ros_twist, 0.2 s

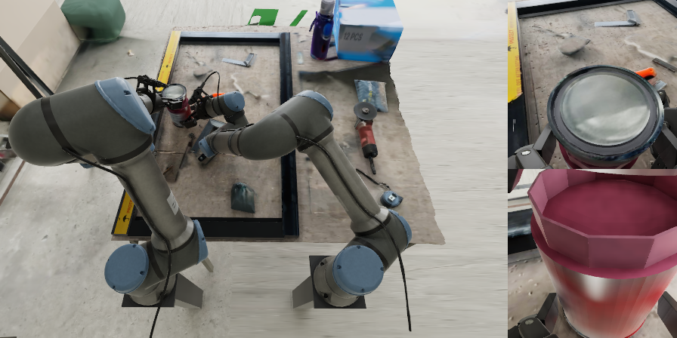R 680 278 33, 26 78 -58, 95 -31 0, 87. L 666 305 156, 76 -30 -58, -35 -94 2, 85. Camera -129 -24 961, 50 0 -86, 1 -100 1

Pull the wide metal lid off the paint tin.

right_twist: {linear: {x: -0.001, y: -0.002, z: -0.004}, angular: {x: 0.00, y: 0.00, z: 0.00}}
right_gripper: {position: 0.088}
left_twist: {linear: {x: 0.001, y: -0.002, z: 0.162}, angular: {x: -0.38, y: 0.38, z: 0.16}}
left_gripper: {position: 0.070}
